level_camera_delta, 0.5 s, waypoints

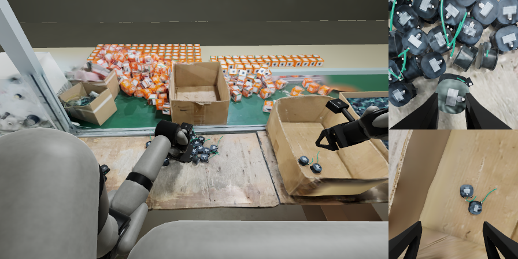R 442 481 415, -14 90 42, 95 0 32, 66. L -48 629 457, 12 94 32, 94 0 -35, 26. Base. Camera 696, 0 72 70, 100 0 0

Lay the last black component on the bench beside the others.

R500500500500500500501 L300500508499496500482 B500500500
